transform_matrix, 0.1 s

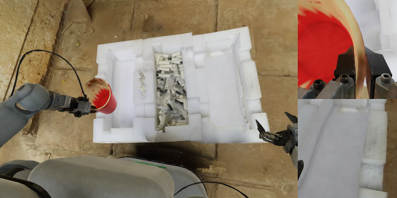R 306 -456 387, 76 29 -58, 38 -93 3, 101. L 259 272 339, 5 -31 -95, -100 -3 -4, 9. Camera 163 -175 1110, 22 24 -95, 14 -97 -21
right matrix: 0.529 0.377 0.760 0.306 0.246 -0.926 0.287 -0.456 0.812 0.035 -0.583 0.387; gripper: 0.101
left matrix: 0.020 -0.999 0.048 0.259 -0.951 -0.034 -0.308 0.272 0.310 -0.040 -0.950 0.339; gripper: 0.009

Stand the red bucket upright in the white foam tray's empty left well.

left matrix: -0.082 -0.997 0.014 0.251 -0.947 0.073 -0.312 0.243 0.310 -0.039 -0.950 0.339; gripper: 0.000
